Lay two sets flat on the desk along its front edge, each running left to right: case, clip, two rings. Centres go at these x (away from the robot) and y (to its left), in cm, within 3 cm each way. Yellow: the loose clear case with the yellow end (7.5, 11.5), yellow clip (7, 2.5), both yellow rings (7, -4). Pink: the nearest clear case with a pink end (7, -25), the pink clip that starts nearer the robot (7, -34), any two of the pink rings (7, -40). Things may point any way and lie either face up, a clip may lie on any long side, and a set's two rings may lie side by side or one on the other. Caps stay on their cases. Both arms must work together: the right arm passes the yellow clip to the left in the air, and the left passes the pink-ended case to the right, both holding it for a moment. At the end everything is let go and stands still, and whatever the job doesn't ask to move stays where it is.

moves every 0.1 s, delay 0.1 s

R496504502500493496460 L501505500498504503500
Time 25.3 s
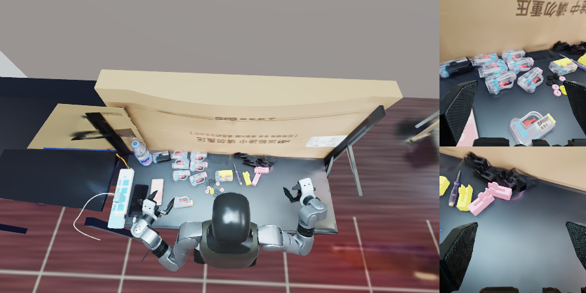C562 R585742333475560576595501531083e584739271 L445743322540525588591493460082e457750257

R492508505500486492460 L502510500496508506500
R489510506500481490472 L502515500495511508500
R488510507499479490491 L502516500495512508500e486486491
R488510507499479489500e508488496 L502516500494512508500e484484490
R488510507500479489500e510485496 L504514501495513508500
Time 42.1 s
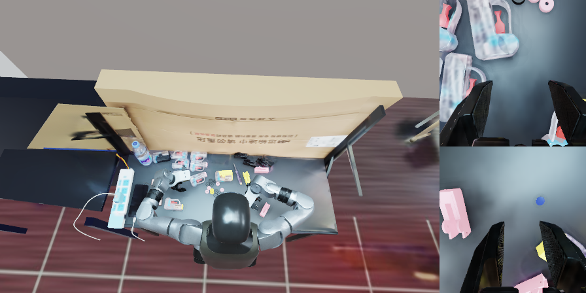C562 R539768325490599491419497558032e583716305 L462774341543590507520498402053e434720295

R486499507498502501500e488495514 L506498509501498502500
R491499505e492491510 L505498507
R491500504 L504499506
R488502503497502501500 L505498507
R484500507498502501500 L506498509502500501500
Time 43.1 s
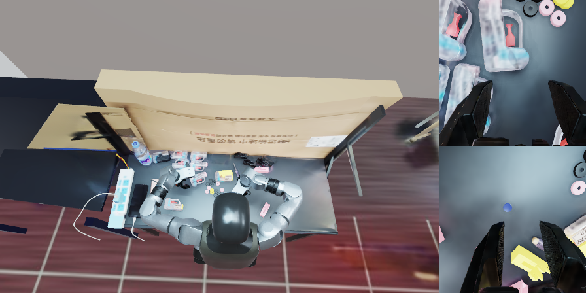C562 R527769330488598486421499561032e573715315 L467774345540591508525498403053e436722299

R490499506 L503497507501499501500
R487498508499502501500 L503498508
R483498509 L505498509502499502500
R484498509499502501500e484494509 L505498509
R484497509499502501500e485493509 L505497509502499502500
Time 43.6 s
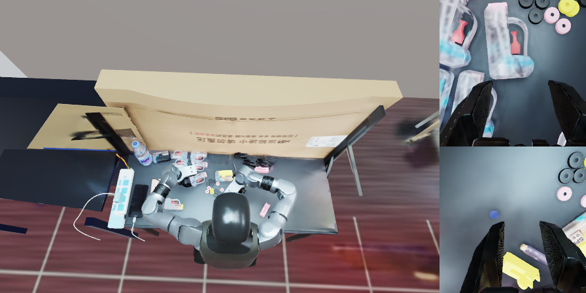C562 R522769333487598484422500563032e568716318 L468774347539592509527498404053e437723301

R484498509498503501500 L506497509
R484499508498502502500 L505497509
R484498509499502502500 L506497510502499501500
R483497509499502502500 L506497510
R482496510 L506498510502498502500
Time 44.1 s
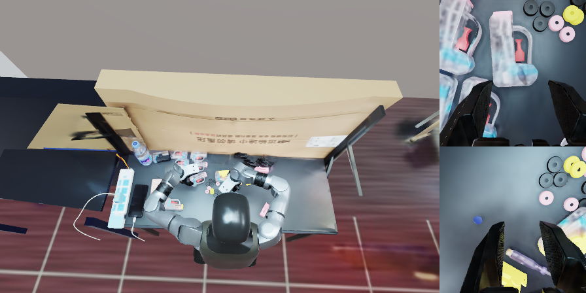C562 R516770336486597482424501565032e561715321 L471774349539592509529497404053e439724304

R485496509499501502500 L504497509502499502500
R487500508 L505497509502499502500
R488504507499501502500e487497503 L505498509
R488506507e486498503 L506498510502499501500
R491506505 L504498509
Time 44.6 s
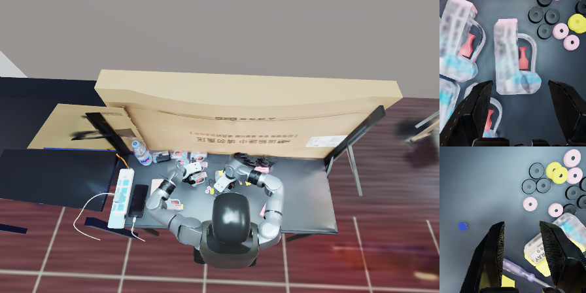C562 R511772339484597480424501565032e555716322 L473775351537592509531497405053e440725306

R492507504 L504499509503499501500
R493506504500501501500 L503500508503500501500
R493507504 L504500508
R494506505 L503500507
R495503504 L503498507503501501500
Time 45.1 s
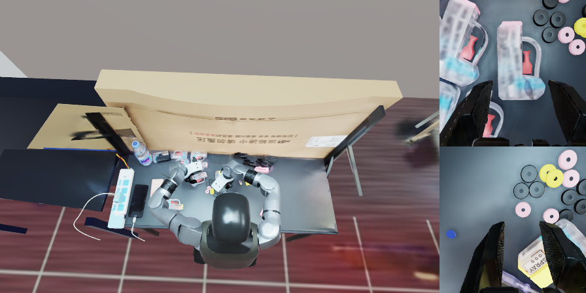C562 R508775340484596479425501566032e552718323 L473777352537593510533497406053e442726307

R497503503 L503498507503500501500
R498504502 L503499507
R498505502 L503499507
R498504502 L503499507
R498504502 L504499507503501501500
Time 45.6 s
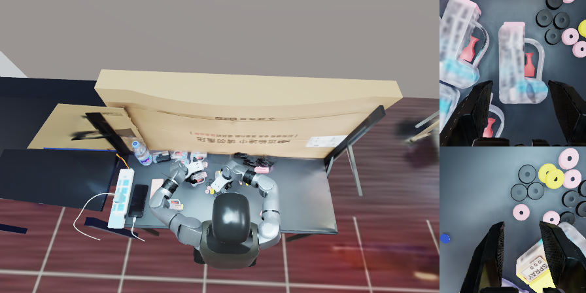C562 R508778340483596479425501567032e551719322 L474778352536593510534497406053e442727307

R498504502 L504499507503501501500
R498504502 L503498507503501501500
R498504502 L503498507
R498504501 L503498507
R498503501 L504498507503501501500
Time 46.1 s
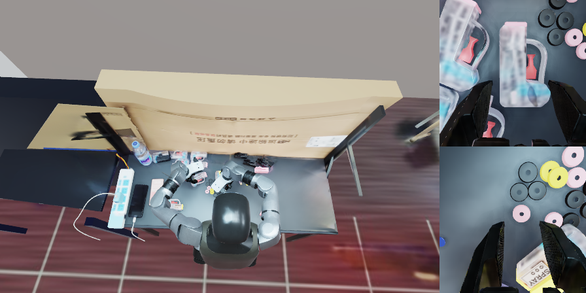C562 R508780340483596479425501567032e550721322 L474779353536593510534497406053e443728308

R498503502 L504498507503501501500
R498503502 L504498507
R498504502 L503498507
R498503501 L503498507
R498501501 L503497507503501500500
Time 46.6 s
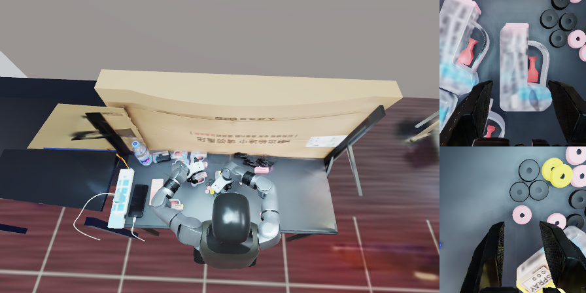C562 R508783340483596480426501567032e549722322 L475781353535593510535497406053e444728308

R498499501 L503496507503501500500
R497499501 L503495506503501500500
R497499501 L503495506503502501500
R498499502 L504495506503502501500
R499498502 L502496504
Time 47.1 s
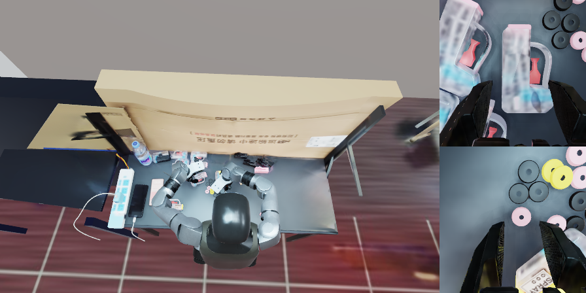C562 R508783340483596480425501566032e549722322 L475780355535593512534499406053e444728308

R499498501 L502498501
hold
hold
hold
hold
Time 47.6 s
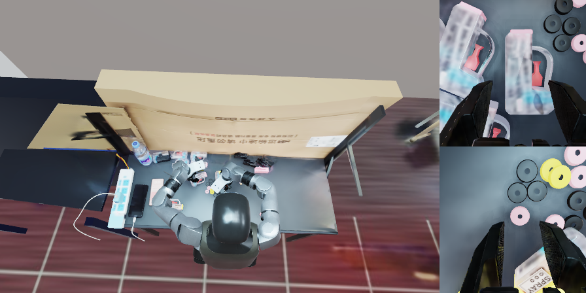C562 R507782340483597480425501566032e549722322 L476780355535593512533500406053e444728309

hold
R500506500499501500500 L501501501
R500512499 L501501502
R501515499 L501502502
R502512498 L500507501
R502508498 L500510500
R501505498 L500512500
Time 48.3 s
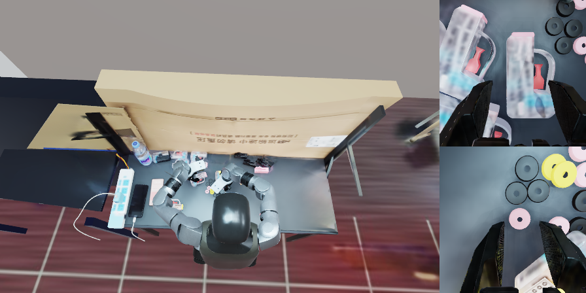C562 R507786341483596480426501567032e548724321 L476781356535593513533501406053e445729309

R501504498 L499511499
R501504498 L499509499
R500503497 L498507498
R500503498 L499505498
R500502498 L499504498
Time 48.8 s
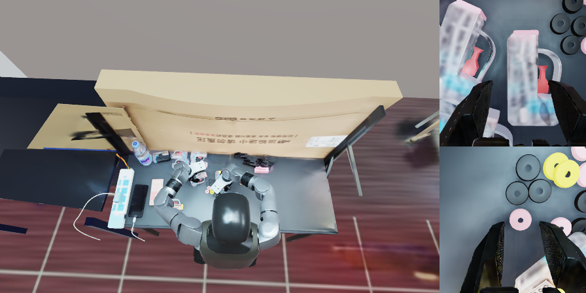C562 R507787340483596480426501567032e547724321 L476783356535593513533501406053e446730309

R501502499500500500483 L499503498499500500466
R501501499500500500483 L499503498499500499466
R501501499500500500491 L499503498499500499480
L500502498499500500492
L500502498499499500492
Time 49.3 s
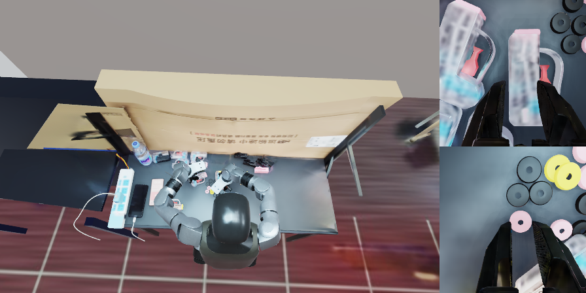C562 R507787340483596480426500567018e548724321 L476784356535593513533501405028e446730309

L499502498499499500492
R501486500500500500507 L500487498
R501471500 L500472498
R498473499 L501474499
R494484498 L504483503
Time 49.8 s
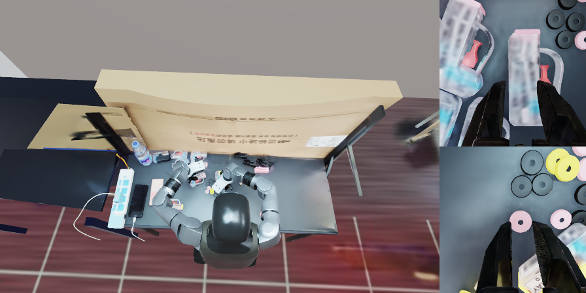C562 R509781341484597481426501567018e550722322 L475779355534593512534500406027e445728309

R495493499 L503492503
R496494501 L502493504
R496495501 L502493504
R496495501 L502493505
R497496501 L502495503
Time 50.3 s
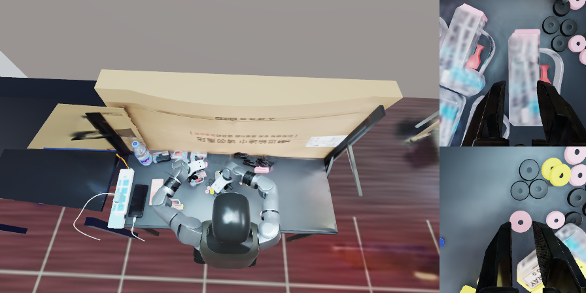C562 R508780340483597481426501567018e550721322 L476778355534593512534499406027e444727309

R498497500 L501497502
hold
hold
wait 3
R504495499 L501500499
R507491498 L503500498500501499490
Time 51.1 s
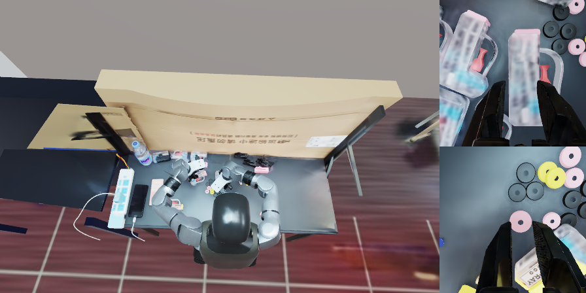C562 R508779340483597481426500567018e551720322 L476777355535593512533500406027e444727309

R509488496 L505499498
R508487495 L505500497
R508487494 L505501496500501499490
R507488495499501500500 L505501497
R509493494 L506502496
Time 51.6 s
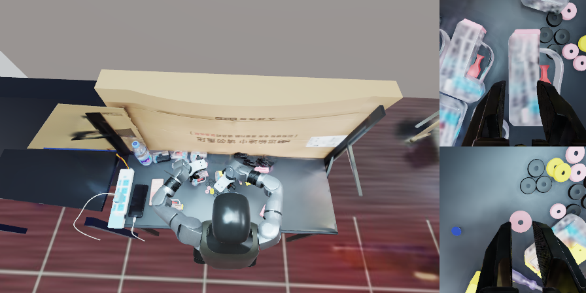C562 R512774339483597480426501567018e557717322 L478776355537592512532500405027e444727309

R512497494 L507501496500501499490
R514499493 L509501495
R514501492 L510502494499502499490
R514501492 L510502494499502499490
R515501492 L509502494499502498490
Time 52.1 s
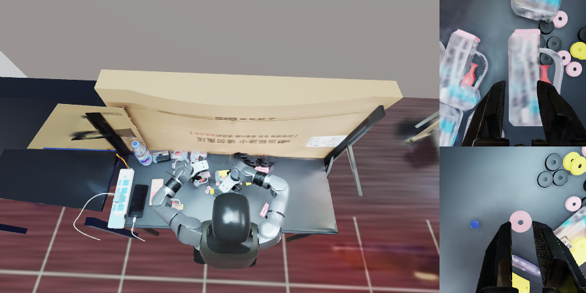C562 R518772336483596480426501568018e563715320 L481775353538592512530500405027e444727309

R515501492 L509502494
R511502493 L507502495
R511503493500501500500 L508502496500501499490
R513503493 L508502495500502499490
R516503493 L510502494
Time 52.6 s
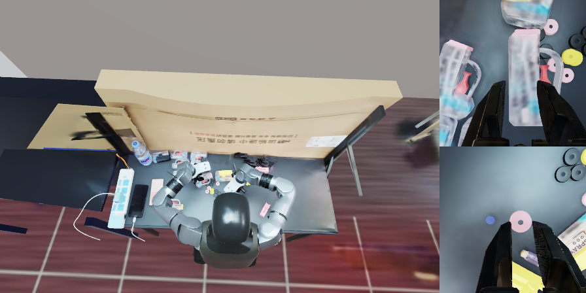C562 R524772333482596480427501569018e569714318 L484775352540591511528500404027e445728309

R515502493 L510502494500502498490
R515502492 L510502494
R516502492 L509501495500502498490
R516503492 L510501495
R512503494500500500500 L507502495
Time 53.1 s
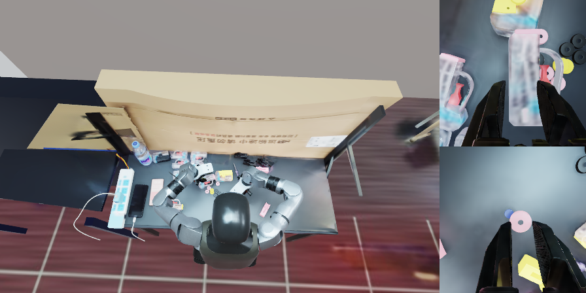C562 R531772330482596480428501569018e574713314 L488775350542590511525500403027e445729309

R512503494 L508502495499501499490
R514503493 L508502495499501498490
R516503492 L509502494499502498490
R516503492 L510501494
R516503492 L510501494500502499490
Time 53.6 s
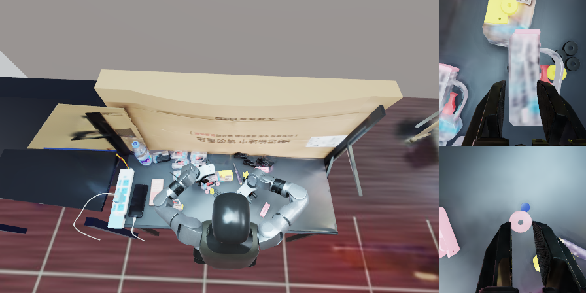C562 R536772328482596480428501570018e579711310 L491774348544589510523500403027e446730309

R516503492500500500500 L510501494500502498490
R516503491 L510501494
R512503493 L508502495
R512503493 L508502495499501499490
R514503492499500499500 L508502495
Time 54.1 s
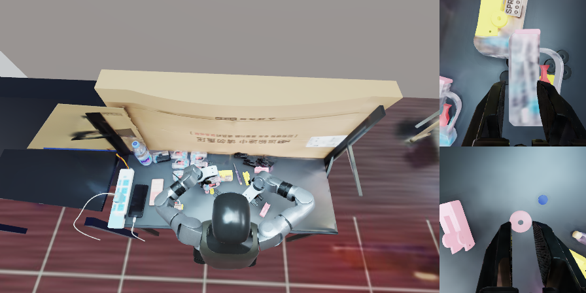C562 R542772325481596481429500570018e583709305 L494774347546588509521500402027e446731310

R517503491 L509502494499502498490
R516504491 L510501494
R517504491 L510501494500502498490
R517504491499500500500 L510501494
R517503490 L510501495500502499490
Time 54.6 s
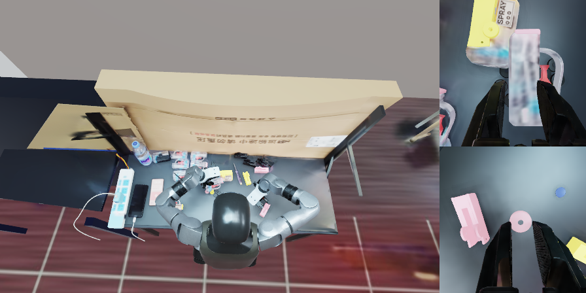C562 R549772322481596481429500571018e586708301 L498774345548587509519499402027e447731310

R513503492 L508502495
R513503492 L508502495500502499490
R514504491499501500500 L509502494
R518504490 L510502493500502499490
R518504490 L509502493499502499490
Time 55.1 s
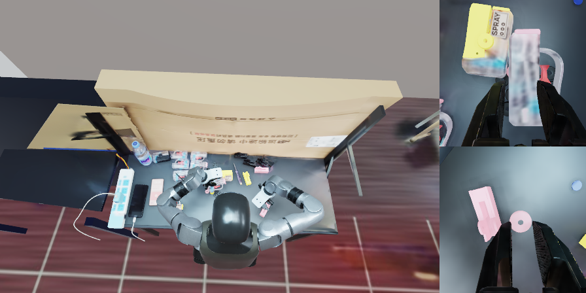C562 R554771320480596481430500572018e588706296 L501773344549586509517500401027e448732310

R518503490 L509502493499503498490
R518504490 L510503493499502498490
R518504490 L511503493499503499490
R514504492 L509502493
R515504491 L507502494499502500490
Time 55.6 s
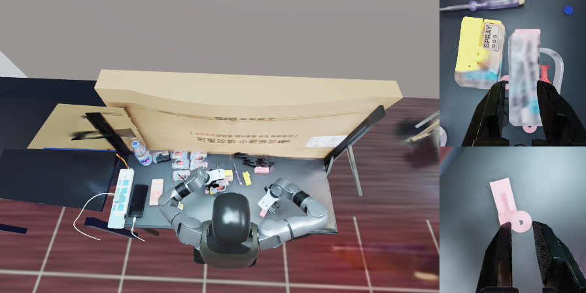C562 R560771317480596482430499571018e590704292 L504773342551586507514499401027e450733311

R516505490 L508502494
R519505489498502499500 L509502494500502499490
R519505489 L509501494500502498490
R519505489 L509501494
R519505489 L510502493499502498490
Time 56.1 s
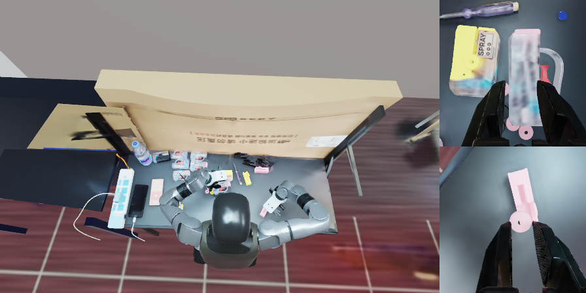C562 R566772315480596482430499572018e591703289 L507773341553585506512500401027e451734311

R520505488 L510502493
R516505490 L507502494
R516506489 L507502494499502499490
R517507489498502499500 L507502494
R519508488498502499500 L509502493500503499490
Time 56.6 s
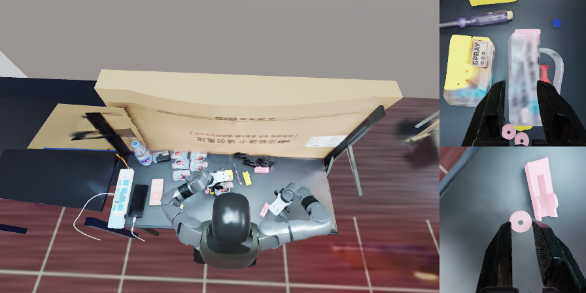C562 R572773312479596482430498572018e591702287 L510772340554584506511500401027e452735311

R516507489 L508502494
R512511490 L507502494
R510515491 L507502494499502499490
R509519491498501498500 L508501494
R509518492498501498500 L508502495
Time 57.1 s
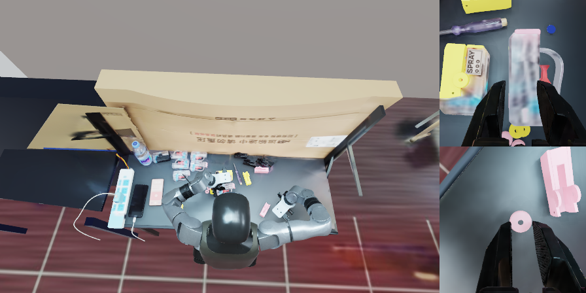C562 R575777311479596483431498572018e591703287 L512772338556583505509500400027e453736312

R508518493498501498500 L509502494500502499490
R507519493498501498500 L509501494
R506519492498501498500e501514501 L509501494500503499490
R506516492498502498500e501512499 L509502493
R505511497 L511501493500503499490
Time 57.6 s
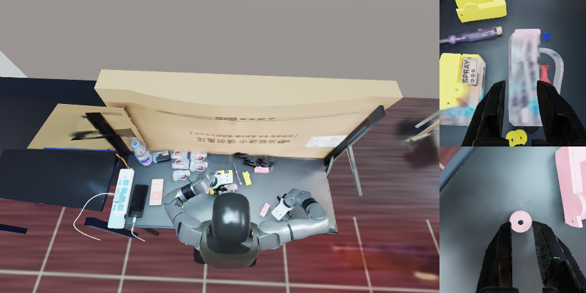C562 R576784309479596481431500572018e591707288 L515772337557582504507500400027e455737312

R505506501500501499514 L512501493500503498490
R505505496498501499513 L511501493500503499490
R505504494498500499507 L510501493
R505503493 L510501492500503499490e508507499
R502498494498502500524 L509501493e507507498
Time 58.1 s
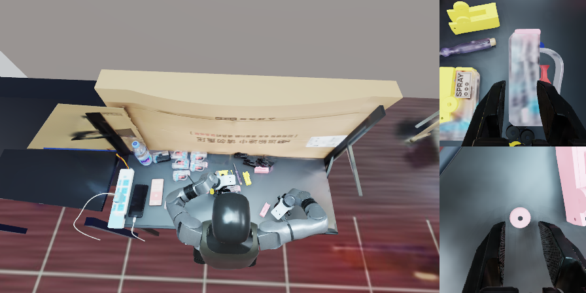C562 R576785311479596483431498573030e591708288 L519771335559581502504500400027e457738313

R500492495497504500524 L506501496
R498487497497505501513 L504501498
R495485500498505502500 L505501497500501499490
R497490499498504502500 L505501496
R494492500498505502500 L505501496
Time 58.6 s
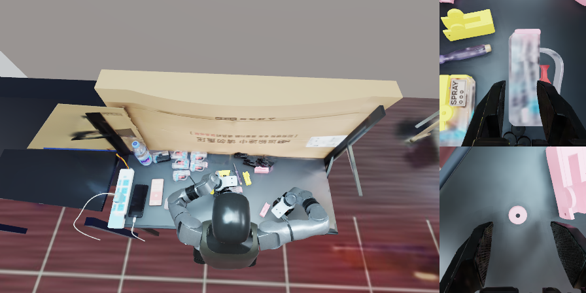C562 R575780311477596482435498576054e591706287 L521771334559580501503500400027e458739313

R492492502497507503500 L506501496
R490491504497509504500 L506502496500502499490
R492492503498508503500 L505502496
R491493503498508504500 L505502496
R490493504497509504500 L505502495
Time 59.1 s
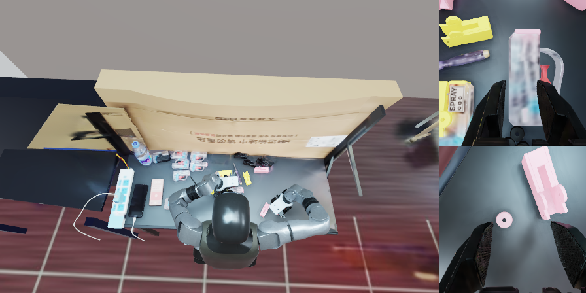C562 R571777313471594483442497582054e591706287 L522771333561580501502500400027e459739313

R488492506497510505500 L505502495
R489494505497509504500 L505502496
R489494504497508504500 L505502496501502499490
R488494505497509504500 L506502496
R487493506497510505500 L506501496
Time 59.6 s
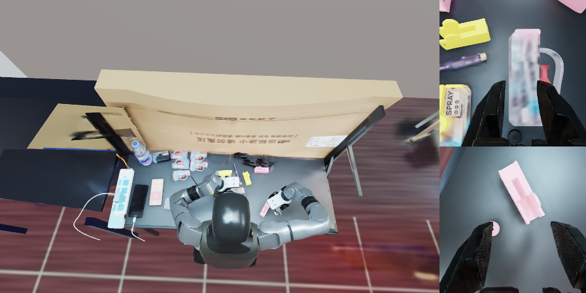C562 R566774316463592484453496588054e591705288 L524771333561579501501500400027e460740313

R489494504498508504500 L505502496
R489494505498508504500 L505502495
R488493506497509505500 L505502495500502500490
R488492507497510505500 L505502496
R490494505498508504500 L505502496
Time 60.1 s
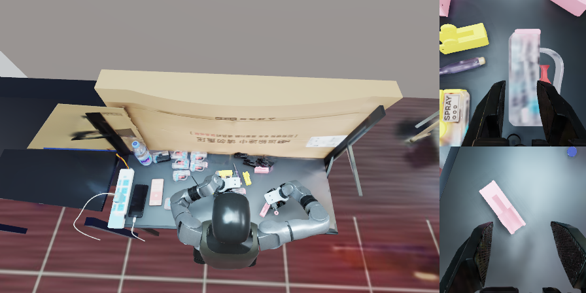C562 R561771320455589487465496594054e591705288 L525771332561579500500500400027e461740313

R489494504498508504500 L505501496
R489493505497509504500 L505501496500502500490
R488492507497509505500 L505502496
R488492507497510505500 L506502496
R487493507498510505500 L506502496500502499490
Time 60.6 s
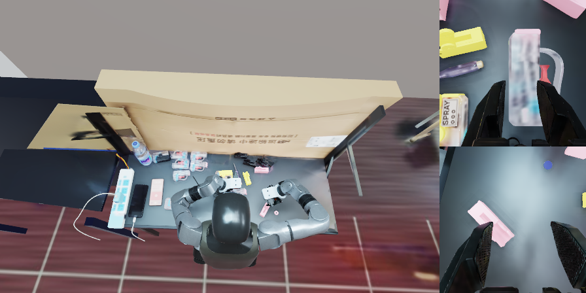C562 R556768323449585490477497597054e591705289 L526771331562579499499500400027e461740313

R488494506498508504500 L505502497
R489493507498508504500 L506502496
R488493507498509505500 L506502495
R486492508498510505500 L506502495500501500490
R486492508497510505500 L506502495500502499490
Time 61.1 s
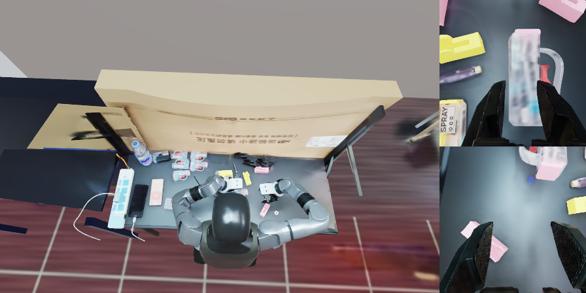C562 R551764326443582495489498599054e591704290 L528770331563578499498500400027e462741313

R490494505498507504500 L505502496
R491495505498507504500 L505502496
R490494506499507504500 L506502495
R489493507498508504500 L506502495500502500490
R490494506498507504500 L505503495
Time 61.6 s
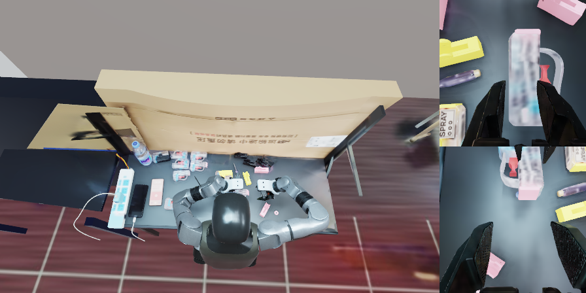C562 R547762329438578500500500600054e590704291 L529770330563577498497500400027e463741313

R491499504499505503500 L505501496
R493504501 L505500497
R493506500 L504500497
R494507499 L504500497
R495508499 L504500497
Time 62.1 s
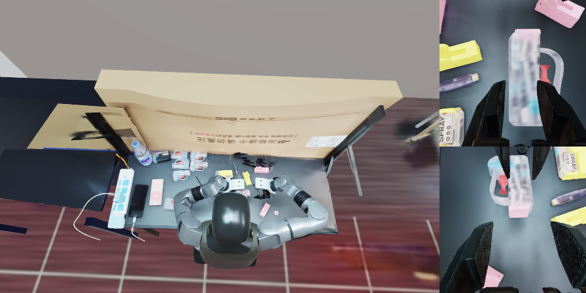C562 R543762330436576502504500600054e590705292 L530770330563577498497500400027e464741314

R497508499 L504500497
R498507499 L504500497
R498507499 L504500497
R499506499e500508500 L503500497
R499507498e500508500 L503500497
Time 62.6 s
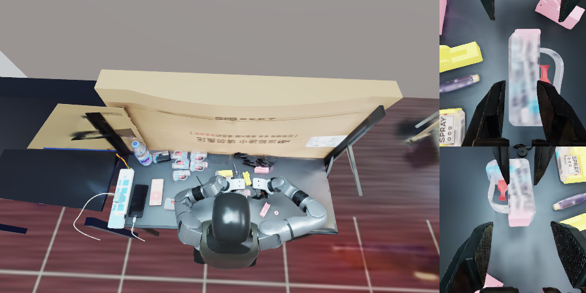C562 R541765330435576502505502600054e590707293 L530769330563578498497500400027e465741314

R498504501 L504499497
R496502502 L504499497
R497504501 L503499498
R497505500 L503499498
R497505500 L503499497
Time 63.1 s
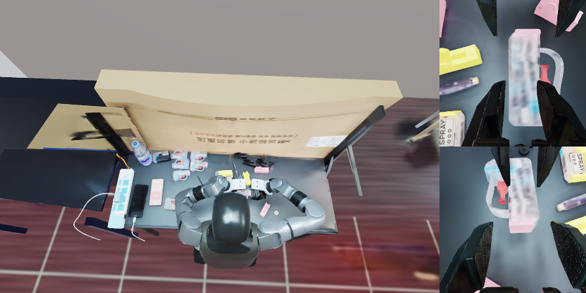C562 R540766330435576502504501600054e590709294 L531769330563578498497500400027e465741314

R498506499 L503500498
R498506499 L503499498
R499505498 L502499498
R500504498 L501500498
R502503499 L502500498
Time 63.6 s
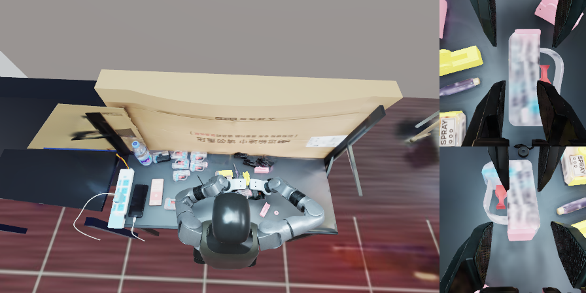C562 R539767330435576502504501600054e589710294 L531769330563578498497501400027e466740315

R501503498 L502500498
R501502498 L501501498
R501503498
R501502499
hold
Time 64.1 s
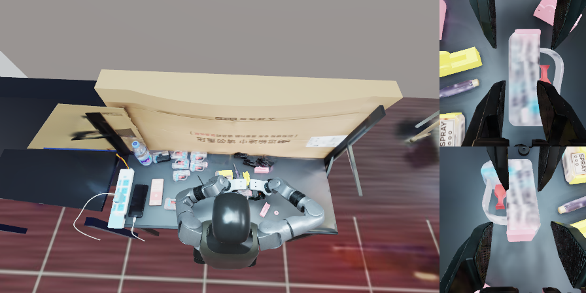C562 R539768330436576502504501600054e590710294 L532768329563578498496500400027e466740315

hold
hold
R500500500500500500465
R500500500500500500465
R500500500500500500479
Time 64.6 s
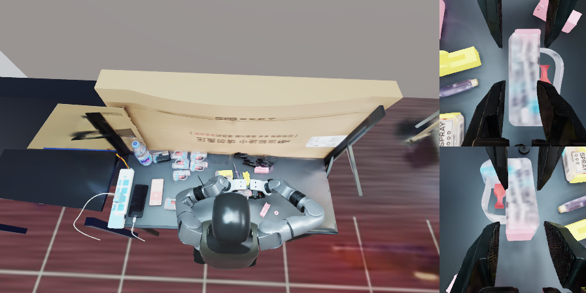C562 R539768330436577503505501600030e590710294 L532769329563578497496500400027e466741315

R500500499499499500490
R500500499499499500490
R500500499500500500490
hold
hold
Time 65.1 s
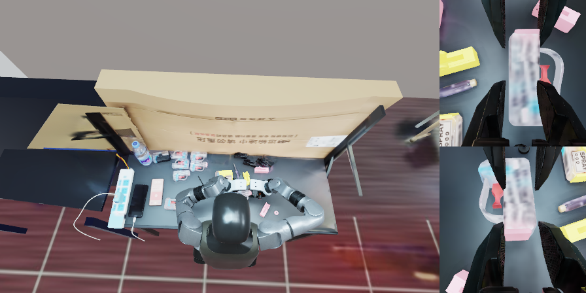C562 R539768330436577502505501600030e589710294 L532769329563578497496500400027e466741315

hold
hold
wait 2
L500499501501500500524
L500499501501500500524
L500499499500500500516
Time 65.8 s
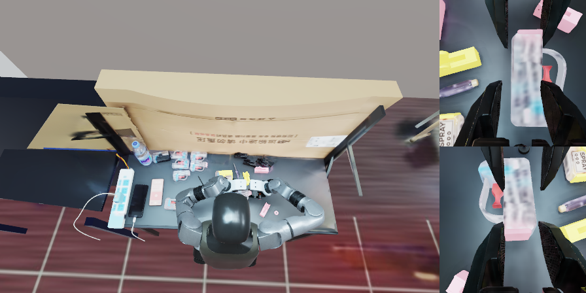C562 R539768330436577502505501600030e590710294 L532769329563578498496501400048e466741315

hold
hold
hold
hold
L496496500
L492491500
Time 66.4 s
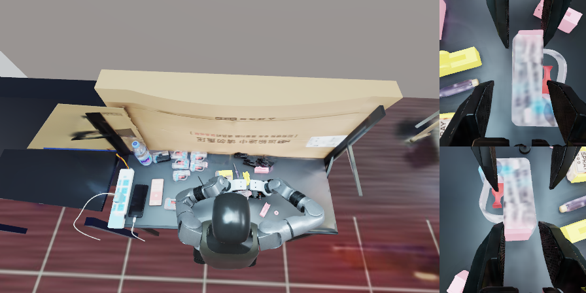C562 R539768330436577502505501600030e590710294 L532768329563577499497501400050e466740315

R506499500500499500490 L491488499
R511498498500498501490 L491489499
R515498497500497501490 L492490498
R511501494500495503490 L489493499499501501491
R507506491500492505490 L486497500499501502491
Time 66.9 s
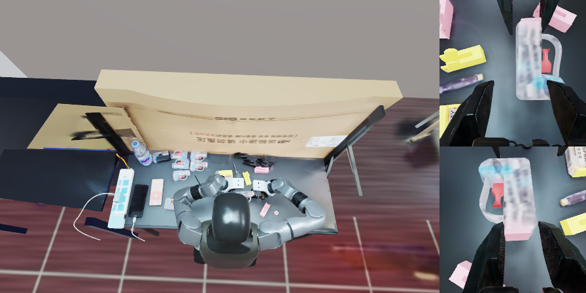C562 R543768328434576500501502600030e590710293 L528763330563578499496502400047e463738315

R505507490500492505490 L487499500499501502495
R503509490500492505490 L489499499
R502509489500491505490 L489499499499501501500
R501511488500491505490 L488499500499501502500
R501511488500491505490 L488503500499501503500
